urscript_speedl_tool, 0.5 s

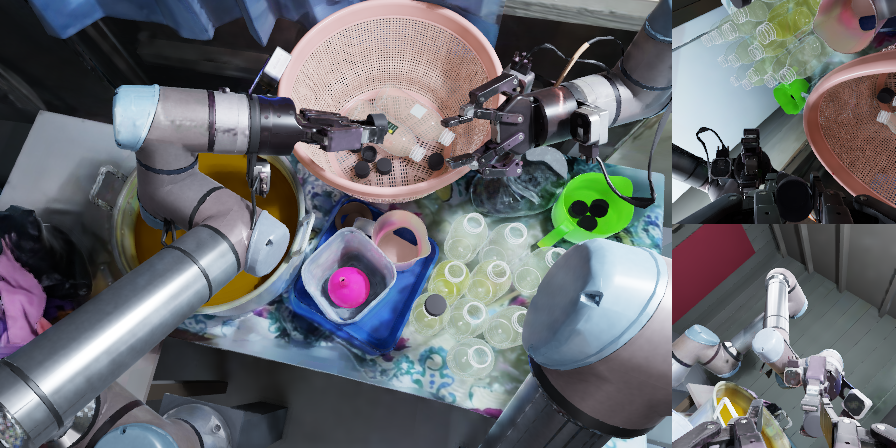R 95 584 302, -96 -9 -28, -14 -71 69, 52. L -13 583 326, 91 41 12, -38 65 66, 32. Camera 928, -10 95 31, 99 10 0

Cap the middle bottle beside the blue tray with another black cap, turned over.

speedl(in_tool([0.000, 0.000, 0.111, -0.01, 0.02, 0.00]), a=5) # right
rq_move(105) # right
speedl(in_tool([0.004, -0.015, -0.001, 0.01, 0.00, 0.00]), a=5) # left
rq_move(255) # left
